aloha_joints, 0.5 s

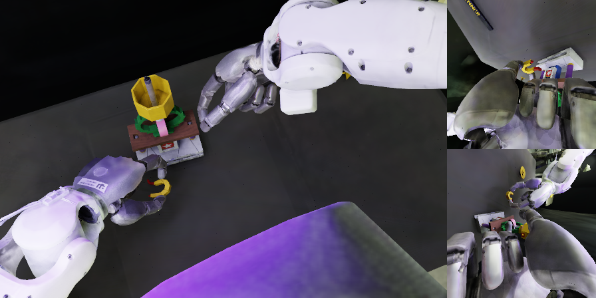R joints 110 -40 -32 88 -11 15 -26, 463 -51 202, -35 77 -53, -65 21 73, 28, tips -30 -78 200, -25 -112 197, -14 -76 99, 6 -79 90, 22 -88 79. L joints 60 -54 9 104 -100 10 -7, 418 56 109, -5 -42 -90, 95 -30 9, 28, tips -44 78 196, -42 115 196, -18 73 100, 1 74 93, 22 80 85. Camera 187 29 789, 35 -14 -93, -37 -93 0
[1.050, -0.945, 0.162, 1.815, -1.754, 0.178, -0.125, 0.29, -0.044, 0.078, 0.196, -0.042, 0.115, 0.196, -0.018, 0.073, 0.100, 0.001, 0.074, 0.093, 0.022, 0.080, 0.085, 1.926, -0.691, -0.561, 1.539, -0.192, 0.263, -0.458, 0.30, -0.030, -0.078, 0.200, -0.025, -0.112, 0.197, -0.014, -0.076, 0.099, 0.006, -0.079, 0.090, 0.022, -0.088, 0.079]

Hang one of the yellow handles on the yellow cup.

[1.050, -0.944, 0.162, 1.815, -1.753, 0.178, -0.125, 0.00, -0.044, 0.078, 0.196, -0.042, 0.115, 0.196, -0.018, 0.073, 0.100, 0.001, 0.074, 0.093, 0.022, 0.080, 0.085, 1.917, -0.742, -0.641, 1.636, 0.113, 0.090, -0.470, 0.29, -0.030, -0.078, 0.200, -0.025, -0.112, 0.197, -0.014, -0.076, 0.099, 0.006, -0.079, 0.090, 0.022, -0.088, 0.079]
